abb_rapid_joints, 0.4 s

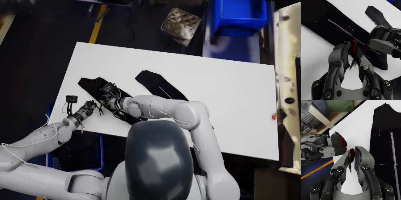R joints -157 105 131 -73 64 -13 -14, 441 280 129, 27 89 -37, 76 -43 -49, 9. L joints -68 -30 111 -115 -32 -24 25, 423 325 115, 74 -49 -46, -22 -83 52, 9. Camera 74 6 1144, 34 0 -94, -2 -100 -1
T_ROB_R: MoveAbsJ [-157.4,105.1,131.2,-73.0,64.1,-13.5,-14.1], vmax, fine, tool0;
T_ROB_R: g_MoveTo 8.9;
T_ROB_L: MoveAbsJ [-67.9,-30.3,110.6,-115.3,-31.9,-23.6,24.8], vmax, fine, tool0;
T_ROB_L: g_MoveTo 9.4;

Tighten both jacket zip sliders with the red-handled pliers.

T_ROB_R: MoveAbsJ [-157.9,96.4,129.3,-71.1,54.1,-25.9,-6.8], vmax, fine, tool0;
T_ROB_R: g_MoveTo 0.0;
T_ROB_L: MoveAbsJ [-58.3,-28.7,94.8,-126.5,-40.4,-3.2,32.4], vmax, fine, tool0;
T_ROB_L: g_MoveTo 0.0;
